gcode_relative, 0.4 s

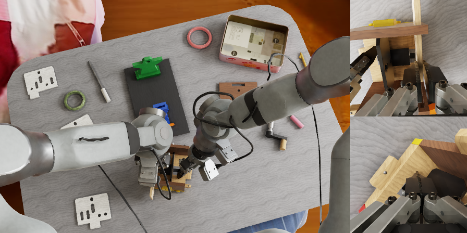R 323 -7 57, -18 45 -88, -34 81 48, 0. L 359 55 111, 2 -1 -100, 37 93 0, 6. Camera 106 63 1254, 31 -9 -95, -26 -97 0

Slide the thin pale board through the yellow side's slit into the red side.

T1 G91 G1 X0.0 Y0.0 Z-0.5
T2 G91 G1 X10.4 Y-3.9 Z-0.8 A0.1 B0.6 C-0.1 S0.0
